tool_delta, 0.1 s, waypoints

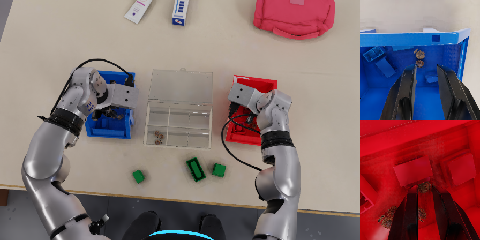R 197 749 268, -15 95 26, 43 -17 89, 14. L -167 690 242, 18 98 -4, -10 -3 -99, 21. Camera 767, 0 95 30, 100 0 0

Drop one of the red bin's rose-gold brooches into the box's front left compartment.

R500496502501500500490 L476493526501500498499
